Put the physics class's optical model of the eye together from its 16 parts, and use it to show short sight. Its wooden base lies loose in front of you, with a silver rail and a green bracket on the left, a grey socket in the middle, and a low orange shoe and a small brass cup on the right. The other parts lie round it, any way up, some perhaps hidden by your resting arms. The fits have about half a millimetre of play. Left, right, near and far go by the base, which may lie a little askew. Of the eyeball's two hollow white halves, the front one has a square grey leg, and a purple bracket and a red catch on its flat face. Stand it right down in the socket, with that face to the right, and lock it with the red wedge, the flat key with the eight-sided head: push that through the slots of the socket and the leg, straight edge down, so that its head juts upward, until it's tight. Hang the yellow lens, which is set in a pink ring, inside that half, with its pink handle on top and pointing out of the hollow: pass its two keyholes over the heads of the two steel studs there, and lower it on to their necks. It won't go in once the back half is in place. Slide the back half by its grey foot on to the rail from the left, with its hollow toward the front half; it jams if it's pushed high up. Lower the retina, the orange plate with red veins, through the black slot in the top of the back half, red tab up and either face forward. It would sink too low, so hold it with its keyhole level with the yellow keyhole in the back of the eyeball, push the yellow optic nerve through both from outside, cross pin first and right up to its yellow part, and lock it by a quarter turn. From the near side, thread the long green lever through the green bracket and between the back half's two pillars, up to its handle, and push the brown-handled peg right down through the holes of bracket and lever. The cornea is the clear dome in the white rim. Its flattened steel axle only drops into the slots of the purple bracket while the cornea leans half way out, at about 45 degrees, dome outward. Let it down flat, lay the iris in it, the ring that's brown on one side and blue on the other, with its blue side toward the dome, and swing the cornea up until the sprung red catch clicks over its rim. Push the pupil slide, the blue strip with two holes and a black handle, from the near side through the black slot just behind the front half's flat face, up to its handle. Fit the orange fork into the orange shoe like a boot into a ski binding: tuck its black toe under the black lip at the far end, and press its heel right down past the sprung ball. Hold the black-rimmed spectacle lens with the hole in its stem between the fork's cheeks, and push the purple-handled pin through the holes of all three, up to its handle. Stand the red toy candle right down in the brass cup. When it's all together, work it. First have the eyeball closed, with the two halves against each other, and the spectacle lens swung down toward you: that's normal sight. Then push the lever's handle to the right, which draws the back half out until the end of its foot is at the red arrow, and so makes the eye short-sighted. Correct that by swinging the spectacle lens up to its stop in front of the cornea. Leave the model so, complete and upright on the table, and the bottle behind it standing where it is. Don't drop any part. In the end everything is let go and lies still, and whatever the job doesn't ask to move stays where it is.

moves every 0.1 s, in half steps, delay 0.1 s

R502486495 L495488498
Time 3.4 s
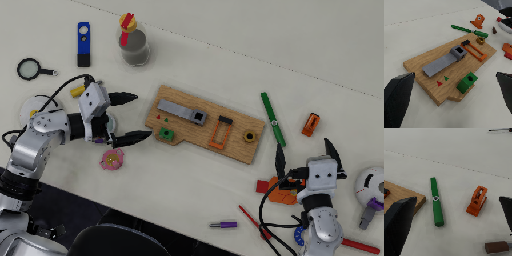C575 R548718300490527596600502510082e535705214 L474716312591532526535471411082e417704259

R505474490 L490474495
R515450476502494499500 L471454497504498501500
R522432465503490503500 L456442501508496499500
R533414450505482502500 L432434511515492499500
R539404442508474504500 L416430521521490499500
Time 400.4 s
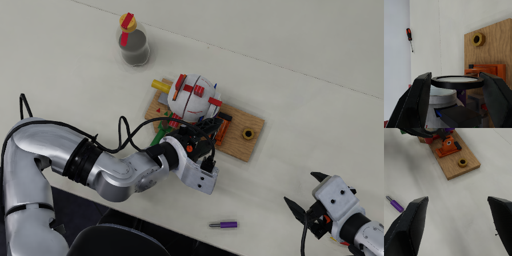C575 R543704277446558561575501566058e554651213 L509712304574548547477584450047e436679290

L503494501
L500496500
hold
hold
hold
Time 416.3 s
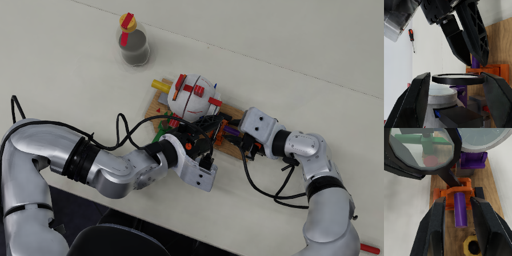C575 R514724308422552535542502591022e546673254 L509713305575546547479584451049e435679290

hold
R513492493 L499502496508500497500
R528482488 L497504492516500492500
R535476484 L496506489524500489500
R525476487 L497508486526500489500
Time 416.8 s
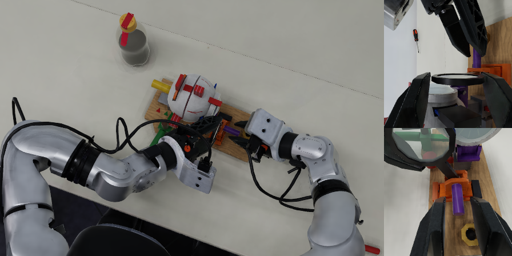C575 R518723306423553536544502590022e547672253 L509713305577540551482589457049e435681289

R518476491 L498506488524500489500
R508484497 L497504492515500495500
R503488501 L495506493519500493500
R497492503 L494508489524500489500
R497492503 L496510489520500491500
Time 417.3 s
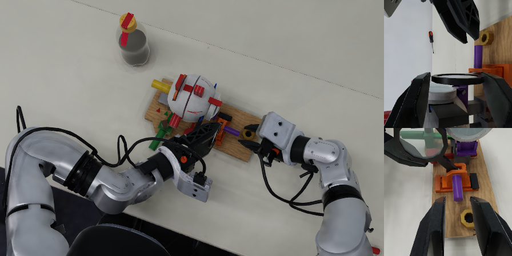C575 R521721304423553535543503590022e549670251 L508714303579526556489595472049e436686288

R497492503 L497508491523500492500
R497492503 L497508491526498489500
R499494503 L497510491521500493500
L497508491521500493500
L497508491522500490500
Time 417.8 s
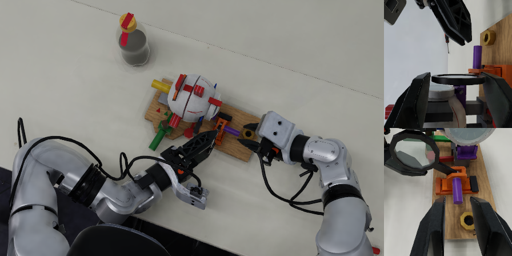C575 R520720305422552535543502590022e549670251 L507715302580511560496599488049e437691285

L497510491515500495500
L500506494508500497500
L500502494
L499502496
L500504494
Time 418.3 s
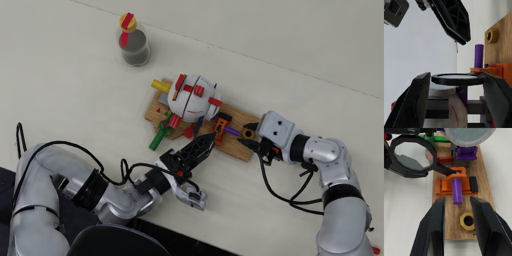C575 R520720305422552535542502591022e549670251 L507716301579504561499600495049e437694284

L500504494
L500504494
L501502496
hold
hold
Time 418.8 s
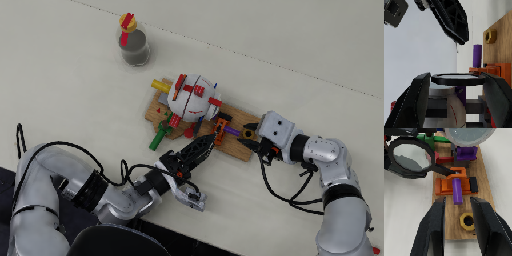C575 R520720305422552535542502591022e550668250 L507716301579504561499600494049e436694283

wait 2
R514502486497498491500 L488500491500502500513
R527504474494498483500 L477500483500500500513
R543512453488494470500 L462498475497500499508
R547520441483494464500 L453494476496500499500
R553522435480494460500 L452488489483500495500
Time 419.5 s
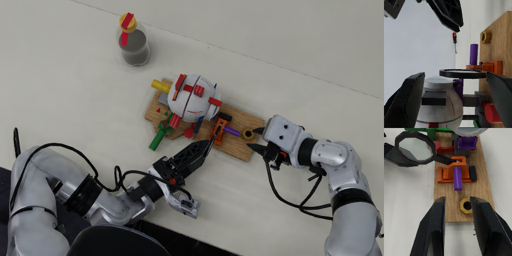C575 R528719299431565532541499591022e552663246 L501716297580505560500600492061e431692283

R555524432479494459500 L454482501472500493500
R556526431479494459500 L455480510461500491500
R558524431479494459500 L458478513456500488500
R560524428479494459500 L462476513455500486500
R560522428479494459500 L462476513455500486500
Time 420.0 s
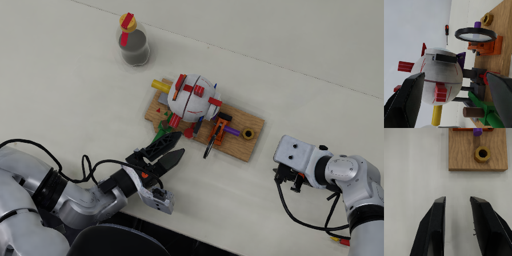C575 R540720286453585522538497592022e554654239 L490711300579516559506594467061e418681280

R560522428479494459507 L462476513455500486500
R560524430477494459507 L460476514453500487500
R563522431479494459507 L462476513453500487500
R565520431479494459500e505498466 L461474516455500486500
R565518431478494457500e506500462 L460476518455498486496
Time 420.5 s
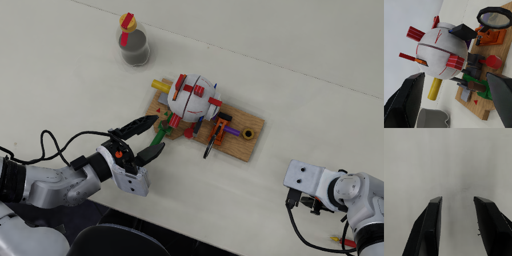C575 R552722275475596512536497593031e554650233 L481707303580527554512580442061e409669274

R562514436480492456500 L459474521455498486500
R562510440483492457500 L457474522454496484500
R565510437483492457500 L455472524455496486500
R564512435481494458500 L454472525457496486500
R564510435478492457500 L452468527457494486500
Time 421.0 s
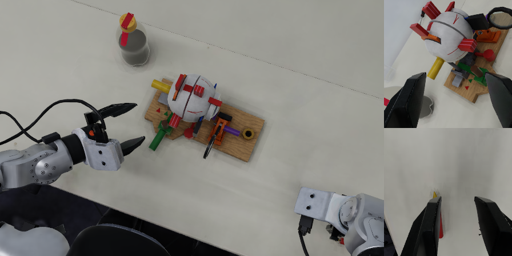C575 R564724262504600501532498595031e555650226 L472703306582537543518556419058e404659266

R558510441480494462500 L450468528457494486500
R550508449484494467500 L449466531459492485500
R533506467490496478500e504512486 L448466533459492485500
R517504481493496487500e503512490 L450466532461490486500
R508500499498496494500 L463472528473492490500
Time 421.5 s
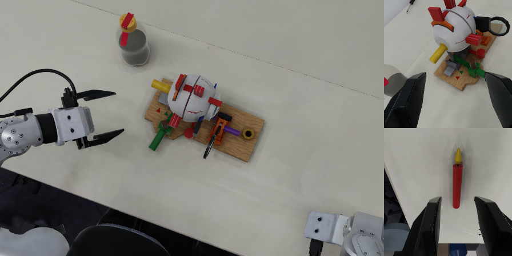C575 R572725252522597491530502595031e555650222 L464698310585543531521525406058e403656262

R505496509501496496500 L466476525478492491500
R506502498 L467476522480492492500
R505502496 L468476524482492491500
R505502496 L472476523485492493500
R504502499 L478480521491492493500
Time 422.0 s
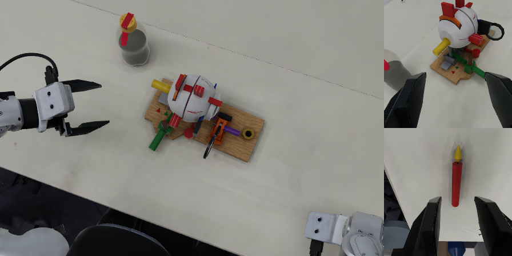C575 R572725254523597493529500596031e555651222 L458696312586545525524509403058e403656261

L483480517492494494500
L483480517491494493500
L481480519489494493500
L479478520489494493500
L483480517494494494500
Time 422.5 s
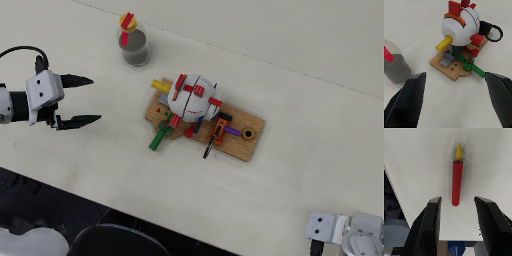C575 R573725254524597492529501596031e555651222 L456694313586545522525500403058e404656262

L488482515498494494500
L494484513502494495500
L494484513502494495500
L494484513502494495500
L495484510502496495500
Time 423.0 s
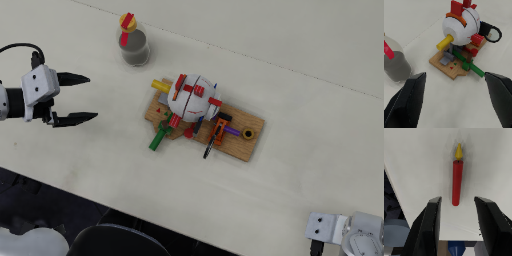C575 R573725254524597492529501596031e555651222 L455694314587545522526497403058e404656262

L494488508
L496492506
L497496503
hold
hold
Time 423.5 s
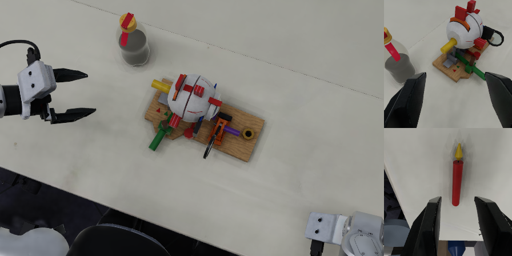C575 R573725254524597492529501596031e555651223 L454692315587543523527498404058e404656262

hold
hold
R506516498
R509528497499502498500
R509530497
R507526495
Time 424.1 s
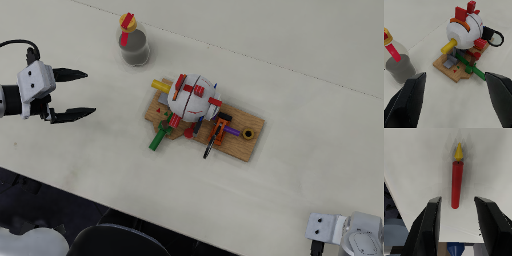C575 R574729254525597492528501596031e556652225 L454692315587543524527498404058e404656262

R509524495
R507522495
R504520494500502500500
R502518495
R502518495
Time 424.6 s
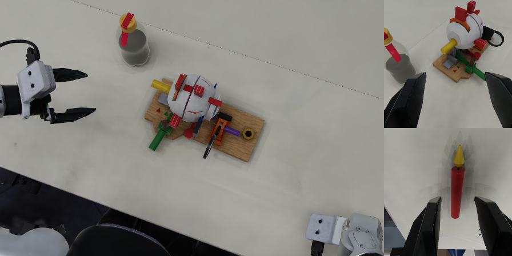C575 R575733254525596492528501596031e556654228 L454692315587543524527498404058e404656262

R504516494
R502514495
R501508496500502500490
R499504496500502500490
R500502494498502501493
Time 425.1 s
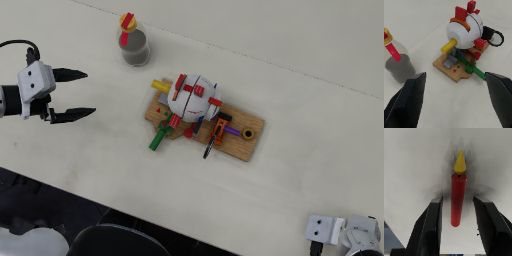C575 R576735254526596492529500596023e556655229 L454692315587543524527498404058e404656262

R498502494
R498502494
R498502494
R498502494500502500479
R498502494500502500479
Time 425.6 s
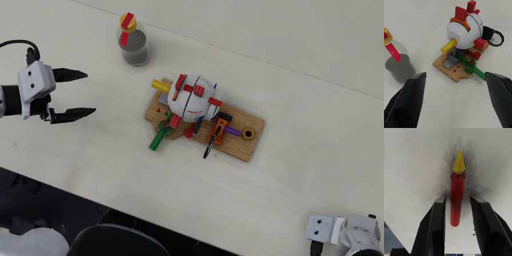C575 R576735253526596492529500596011e556655229 L454692315587543524527498404058e404656262

R498502494498500501490
R499500496498500501490
R499500496499500503490
hold
hold
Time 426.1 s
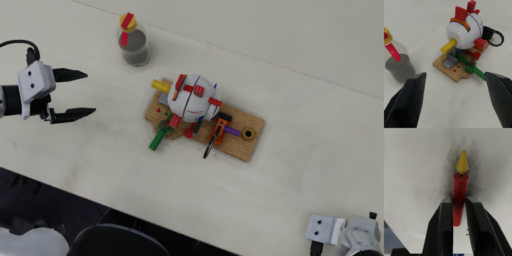C575 R576735253526596492529500596011e556655229 L454692315587543524527498404058e404656262

hold
hold
R500486500
R500472500
R495458510503500503490
R490456520506498506490
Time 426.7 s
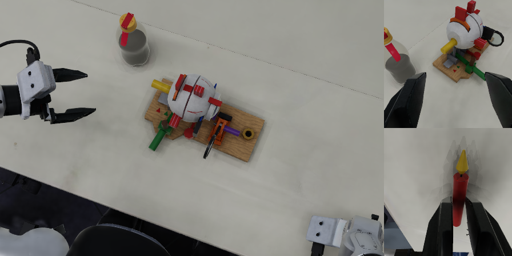C575 R575731252523597491531502595011e556653227 L454692315587543524527498404058e404656262

R474466535514502516490
R462476549519504525490
R451482560525506534490
R452482563527508535490
R452480568527508535490
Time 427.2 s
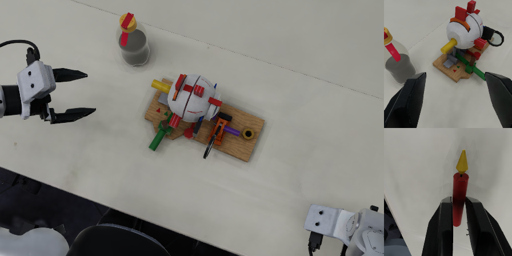C575 R568727259505600500535498594011e556652225 L454692315587543524527498404058e404656262

R452480568527510535490
R449482567528510537490
R451482566528510537490
R450480568528510537490
R450478568530510536490
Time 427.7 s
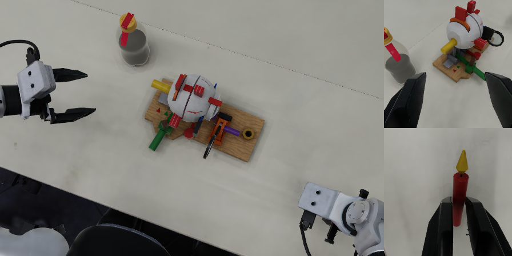C575 R557725270479597515543495590011e556653227 L454692315587543524527498404058e404656262

R452478568530512536490
R452476568530510536490
R451474570530510536490
R451474570530510536490
R452472570530512536490
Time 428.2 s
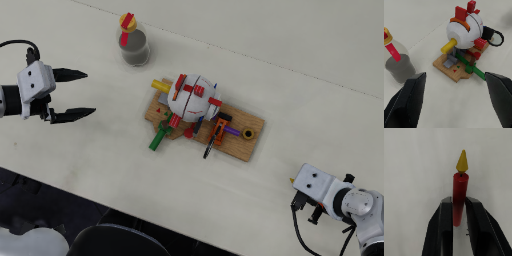C575 R546723280456584532551494586011e556656230 L454692315587543524527498404058e404656262

R452472570530512536490e502528512
R454470569530512536490e502532512
R453466572530512536490
R455460577532512536490
R456462573532514536490
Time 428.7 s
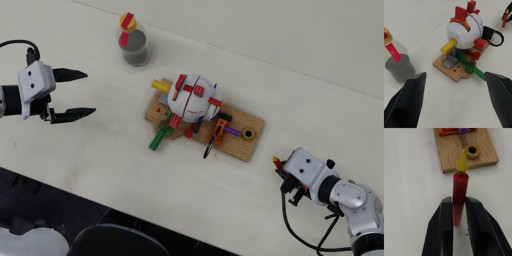C575 R536721291439563547559496581011e556663234 L454692315587543524527498404058e404656262

R460466567530514536490
R464466561528512532490
R476468551524510526490
R482470545519510519490
R486474539517510517490
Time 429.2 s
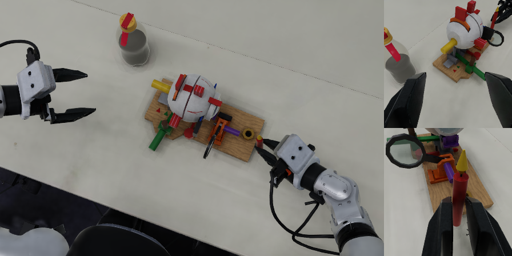C575 R528719300431542559565499576011e555670238 L454692315587543524527498404058e404656262

R485478535514508516490
R490480531513506512490
R493480528512506511490
R495480523512506509490
R497484520511506507490
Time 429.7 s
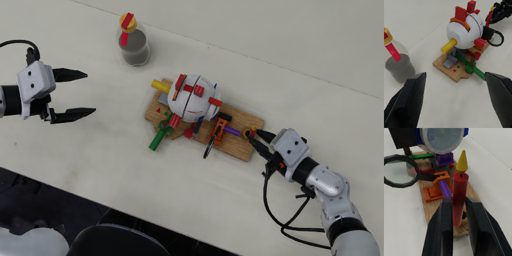C575 R524718304429532563567501574011e554674241 L454692315587543524527498404058e404656262

R495490521511506507490
R495492521509504507490
R500488519508504506490
R505484515505504502490
R504484511505504502490
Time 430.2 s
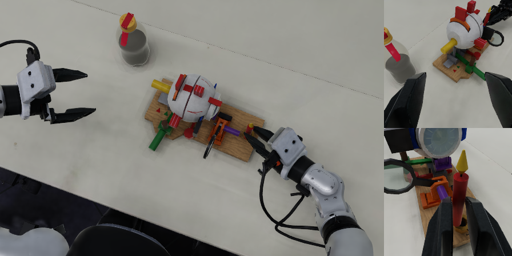C575 R523719306430529565568501573011e553676241 L454692315587543524527498404058e404656262

R501486510
R504484511
R503488508
R502492506
R501494504
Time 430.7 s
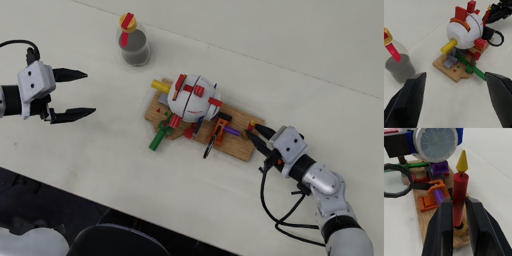C575 R524717307430527566569500573011e553676241 L454692315587543524527498404058e404656262

R501496502
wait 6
R500502500499498498490
R503504501
R503504501
R502504499
hold
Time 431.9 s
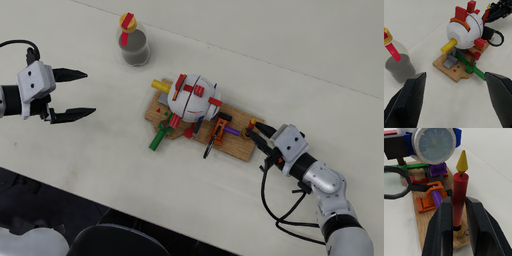C575 R524717307430527566569500573011e553676242 L454692315587543524527498404058e404656262

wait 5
R500506500501498502490
R500508500
R501506502
R503502503
R501504502
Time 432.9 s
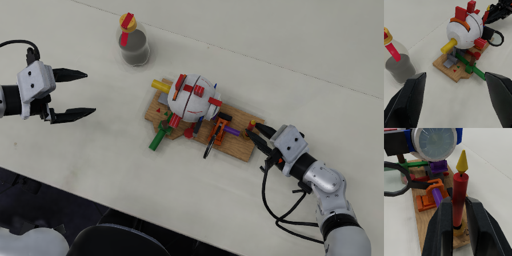C575 R524718307429527565568500574011e552678242 L454692315587543524527498404058e404656262

R500504500
R502506499
R500506500
R500510500
R500514500
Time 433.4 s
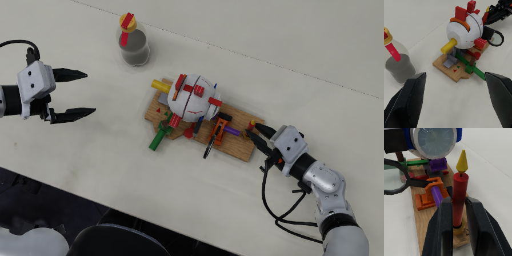C575 R524719307429526565567499574011e552678242 L454692315587543524527498404058e404656262

R499518498
R500500500500500500490
R500500500500500500490
hold
hold
